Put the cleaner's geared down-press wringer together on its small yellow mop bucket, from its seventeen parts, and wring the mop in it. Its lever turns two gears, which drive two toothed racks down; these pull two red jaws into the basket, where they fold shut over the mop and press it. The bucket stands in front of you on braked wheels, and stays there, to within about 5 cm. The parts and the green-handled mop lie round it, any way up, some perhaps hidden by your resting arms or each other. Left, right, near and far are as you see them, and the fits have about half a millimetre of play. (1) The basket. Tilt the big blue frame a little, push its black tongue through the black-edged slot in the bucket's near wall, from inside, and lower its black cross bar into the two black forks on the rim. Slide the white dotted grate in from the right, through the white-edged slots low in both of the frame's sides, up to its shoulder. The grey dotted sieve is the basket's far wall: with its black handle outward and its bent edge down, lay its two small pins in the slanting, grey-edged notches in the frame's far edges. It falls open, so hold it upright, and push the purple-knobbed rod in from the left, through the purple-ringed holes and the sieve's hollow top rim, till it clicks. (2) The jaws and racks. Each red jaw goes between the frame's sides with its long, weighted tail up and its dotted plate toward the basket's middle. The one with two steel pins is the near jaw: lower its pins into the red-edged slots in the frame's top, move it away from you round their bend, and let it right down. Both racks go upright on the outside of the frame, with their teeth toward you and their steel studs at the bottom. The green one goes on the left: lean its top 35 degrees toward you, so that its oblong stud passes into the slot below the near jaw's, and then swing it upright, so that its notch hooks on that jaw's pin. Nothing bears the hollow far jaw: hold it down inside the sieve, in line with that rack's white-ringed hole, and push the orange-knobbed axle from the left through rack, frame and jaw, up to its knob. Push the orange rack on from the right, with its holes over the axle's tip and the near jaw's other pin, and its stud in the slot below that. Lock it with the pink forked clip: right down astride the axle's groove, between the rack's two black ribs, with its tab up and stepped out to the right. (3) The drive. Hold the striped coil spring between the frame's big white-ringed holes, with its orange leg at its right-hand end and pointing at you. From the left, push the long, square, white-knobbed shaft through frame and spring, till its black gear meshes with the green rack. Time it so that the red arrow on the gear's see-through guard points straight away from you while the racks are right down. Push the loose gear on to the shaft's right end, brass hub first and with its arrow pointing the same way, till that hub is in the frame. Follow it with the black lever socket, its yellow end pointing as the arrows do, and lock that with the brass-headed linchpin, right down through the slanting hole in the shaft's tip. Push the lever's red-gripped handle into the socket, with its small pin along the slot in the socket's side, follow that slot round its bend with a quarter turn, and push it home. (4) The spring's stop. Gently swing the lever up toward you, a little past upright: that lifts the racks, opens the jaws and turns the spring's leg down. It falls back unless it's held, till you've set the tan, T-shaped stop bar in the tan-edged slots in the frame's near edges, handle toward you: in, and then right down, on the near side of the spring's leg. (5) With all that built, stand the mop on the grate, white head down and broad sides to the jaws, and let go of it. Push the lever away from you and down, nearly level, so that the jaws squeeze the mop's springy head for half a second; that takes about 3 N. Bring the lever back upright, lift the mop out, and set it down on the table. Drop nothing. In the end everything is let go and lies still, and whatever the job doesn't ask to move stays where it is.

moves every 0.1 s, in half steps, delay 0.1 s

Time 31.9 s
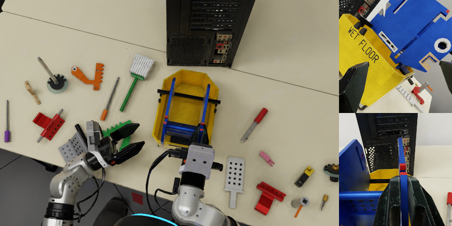C570 R517684310519510598598504481006e536704246 L483703311586478546520432430082e435710246

R499522498491500496495
R499522498491498496495
R500520500491498498495
R498518501491498498495
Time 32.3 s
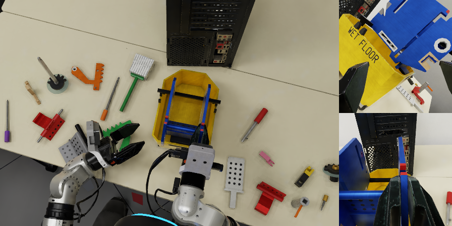C570 R517684310519511598598503481006e535704246 L483703311586478546520432430082e435710246

R500514500
R500508500
hold
R499490498
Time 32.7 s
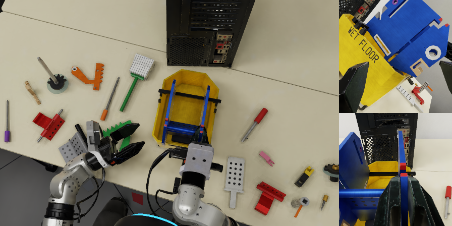C570 R518688310519516597598501481006e536704245 L483703311586478546520432430082e435710246

R499490498
R499490498
R498490499
R498490499
R499490498
R500490500
R498490501
R498486501
R500480500
R500476500
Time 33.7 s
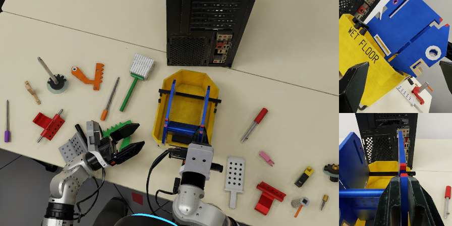C570 R518687310519516597598501481006e535704246 L483703311586478546520432430082e435710246

R498472499
R498472501507500502495
R498472501507500502495
R499476502e482500511
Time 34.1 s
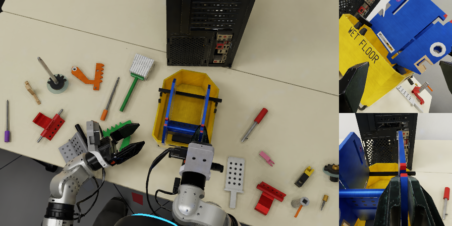C570 R518685310519516597598500481006e534704248 L483703311586478546520432430082e435710246

R499480502e482502509
R499484502
R504486501
R502486501
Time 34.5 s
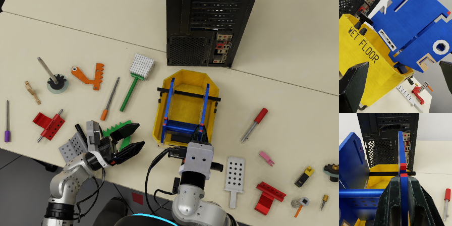C570 R517684310518516597598501481006e532704248 L483703311586478546520432430082e435710246

R501486502
R501490502
R501492502
R500494500
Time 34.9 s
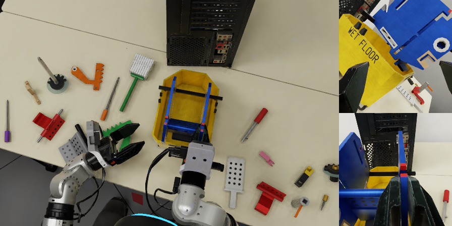C570 R518683310519514597598501481006e532704249 L483703311586478546520432430082e435710246

hold
hold
hold
hold
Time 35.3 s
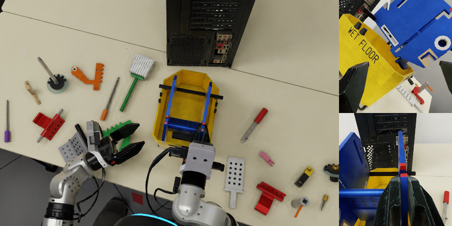C570 R518682310519513597598502480006e532704249 L483703311586478546520432430082e435710246

hold
R498508494498498501495
R497514490
R496520487496498501495
R496520487
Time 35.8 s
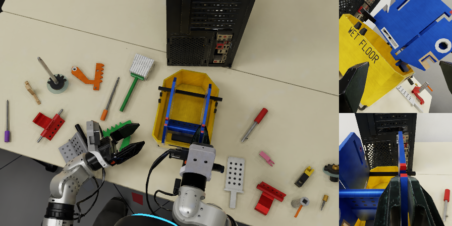C570 R517684309518515597598502481006e532705247 L483703311586478546520432430082e435710246

R499514488
R500508494
R501502498e491504496
Re491504496
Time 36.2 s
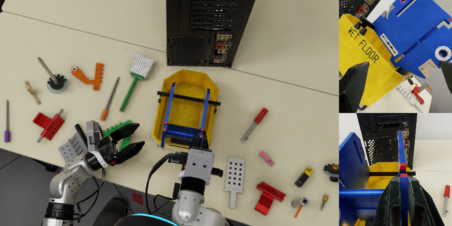C570 R517685307518515597598502481006e533706245 L483703311586478546520432430082e435710246

R502502499
R505504503494500500495
R504506505490500501495
R500510508486500502495
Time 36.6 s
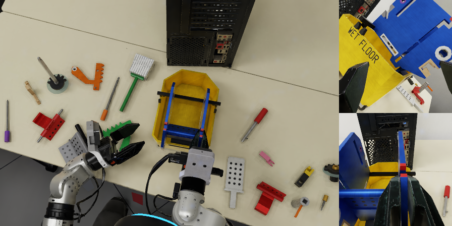C570 R517685307518516597598502482006e531706246 L483703311586478546520432430082e435710246

R501512510484500501495
R501514512482500503495
R503516512480500504495e472494520
R504518507484500502495e478498510
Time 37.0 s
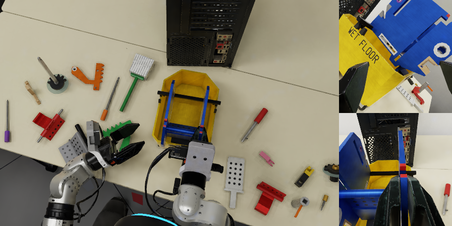C570 R517685309518522596598503481006e529704250 L483703311586478546520432430082e435710246

R501520502487498498495
R498522501491496496495
R498522501491498498495
R498522501491498498495
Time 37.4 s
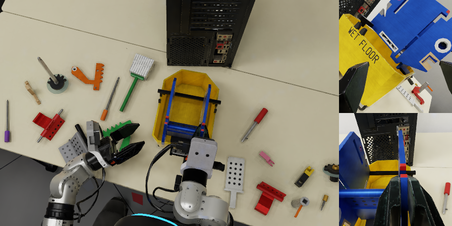C570 R518684310518524596598503481006e527704252 L483703311586478546520432430082e435710246

R500520500491500498495
R500514500494500500495
R499510498
R499504498
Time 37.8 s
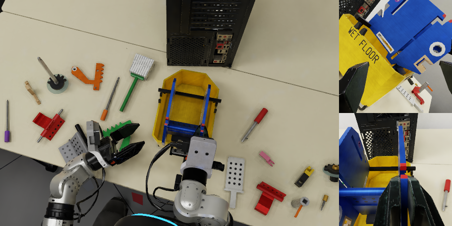C570 R518687310518528594598502481006e526704251 L483703311586478546520432430082e435710246

R498490499
R498490499
R498490499
R498490499
R498490499
R498490499
R498490499
R498490501
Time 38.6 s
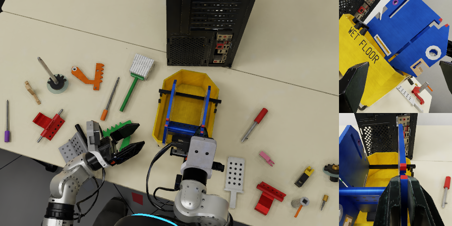C570 R518688310518529594598502481006e526705251 L483703311586478546520432430082e435710246

R498492501
R498494501
R496494501
R498496501
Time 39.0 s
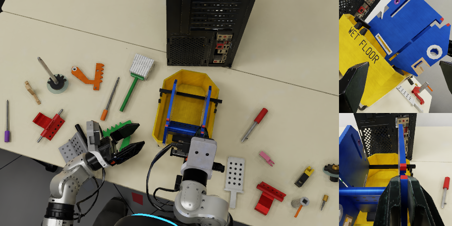C570 R518687309518528594598502480006e526705251 L483703311586478546520432430082e435710246

R498498501
hold
hold
hold
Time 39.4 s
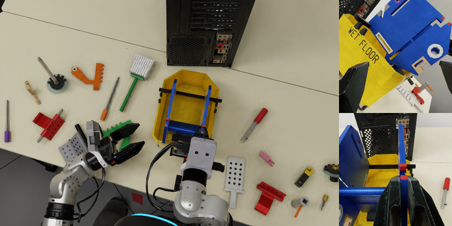C570 R518687309518528594598502481006e526704251 L483703311586478546520432430082e435710246

hold
R500494500
R500490500
R501492502
hold
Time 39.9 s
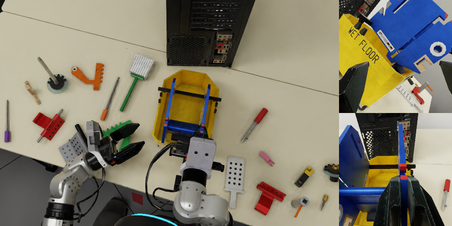C570 R517686309517527595598502481006e526704252 L483703311586478546520432430082e435710246

R504502501
hold
hold
Re510498499
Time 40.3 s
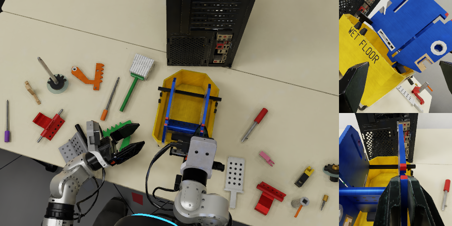C570 R518685310517527595598502481006e525704252 L483703311586478546520432430082e435710246

Re512498499
Re512498499
Re512498499
Re514498498
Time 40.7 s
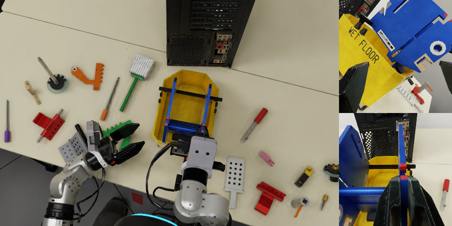C570 R518686310518528594598502481006e524704252 L483703311586478546520432430082e435710246

R505500505 L496494495512510507460
R513498511 L493486490523520516460
R519496515 L492484488531524522460
R523494514e535488507 L492484486531524522472
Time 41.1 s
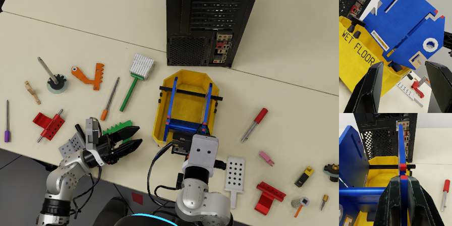C570 R519685311517528594598502481006e525703253 L482701310591479537518439423042e432708248

R521496515e539488506 L492486486533524522485
R519494515 L490486486533524522500
R507496510 L490486488533524522500
R504496505 L490486488533524522500
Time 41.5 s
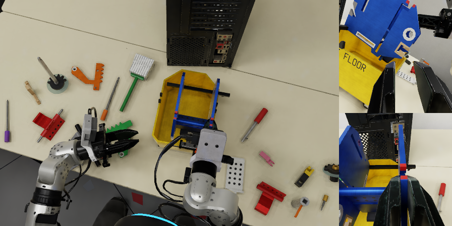C570 R522685313518528594598501481006e530702253 L481697307597486518511458410021e428704254

R506496500 L488486489533524522500
R504496501 L487486489534524524500
R504496501 L483484492534522524500
R506496500e515494502 L481484493534522524500
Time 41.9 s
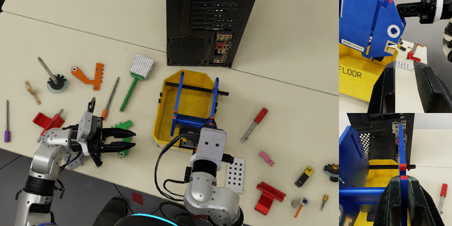C570 R522685313517528594598502482006e531702253 L480694305600497500499479402021e424700260

R504496501e515494502 L476482494534520524500
L470480496534520526500e469448523
R494500502 L452476501536514525500e463438517
L439468505536510523500
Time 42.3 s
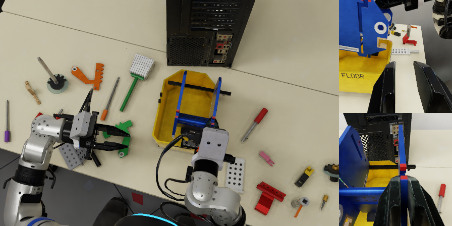C570 R523685313518528594598502481006e533701253 L476691303598514487487498401021e420693264

L429466514526498511500
L419466523518486505500
L415468528513480502500e470444482
L441472521511484501500
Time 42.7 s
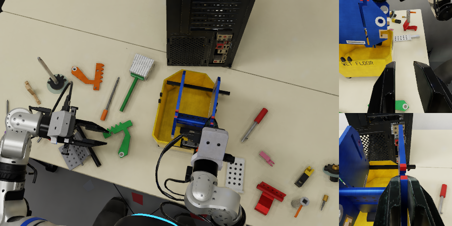C570 R523685314517528594598502481006e533701253 L464688304596526490487510401021e415684264

L452468530518488505500
L454466542524490512500
L471466544531498520500
L497474534533506522500
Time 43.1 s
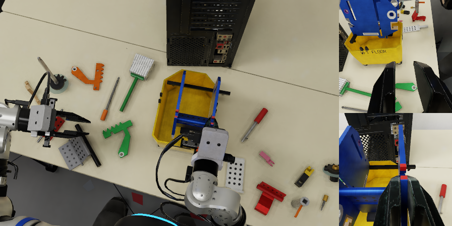C570 R523685314518528594598502481006e533701253 L456683309594534497490520402021e412675265

L518484526532514524500
L519490524532514531500
L521494521530516533500
L522496519528516532500
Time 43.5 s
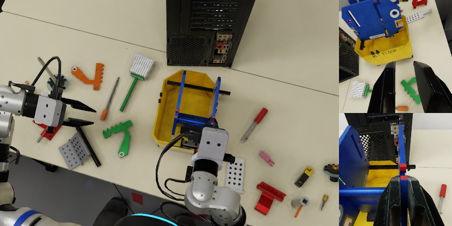C570 R523685314518528594598502481006e533701253 L460679313588547495476536410021e415668271

L524496518528518532500
L524498518528518532500
L524500518528518532500
L526500518528518532500
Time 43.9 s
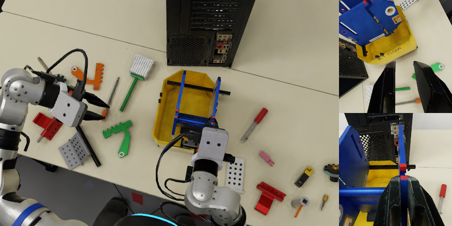C570 R523685314518528594598502481006e533701253 L467678315577563493455546423021e419663277

L528500517527518530500
L528498517527520530500
L528498519527520530500
L528496519527520530500
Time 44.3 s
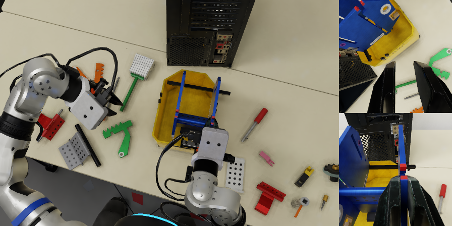C570 R523685314518528594598502481006e533701253 L473677317563577494436548440021e424658282

L528498519527520530500
L531494520529520527500
L531492520529520527500
L531490522529518527500
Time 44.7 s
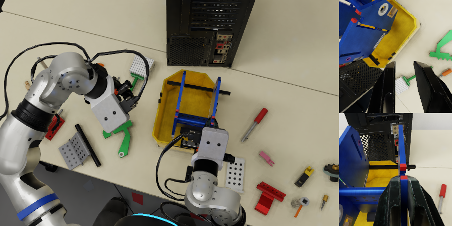C570 R523685314518528594598502481006e533701253 L480677318548588499419543460021e432653286

L531488522529518527500
L534488524529520527500
L536484523530520525500
L536484525530520525500
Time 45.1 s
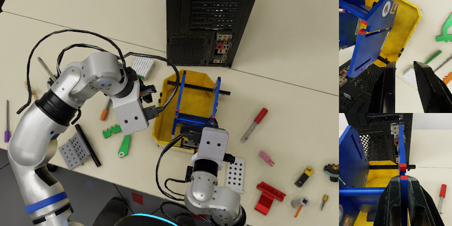C570 R523685314518528594598502481006e533701253 L488676320532595507408533480021e442647289

L536482525532520524500
L539480526532520524500
L539480526532518524500
L539478526529516523500
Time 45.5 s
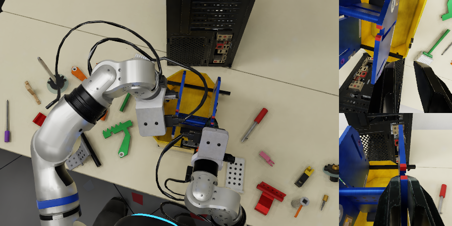C570 R523685314518528594598502481006e533701253 L496675322518597519402518501021e453644290

L523480523523510514500
L517480522519506509500
L516480520517506508500
L521480517517508508500
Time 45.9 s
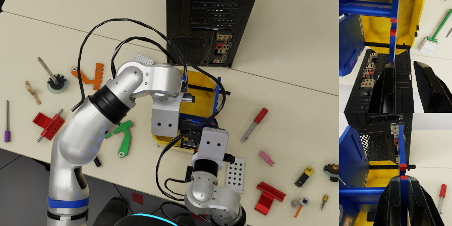C570 R523685314518528594598502481006e533701253 L501675324509595528401505513021e463642289

L511480518514502506500
L507488517511500503500
L506496515509500502500
L508502512
